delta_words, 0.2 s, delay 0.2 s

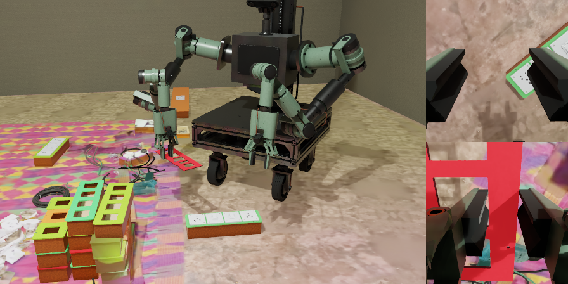R -194 651 1629, 1 100 0, -83 1 -56, 23. L 169 596 1399, -8 98 -16, -84 1 53, 47. Base. Camera 948, 0 34 94, 100 0 0

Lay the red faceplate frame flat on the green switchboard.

R right 82 near 69 ccw 18 close 5 L left 83 up 3 away 66 tipaway 8 tipright 5 close 7 B500500500
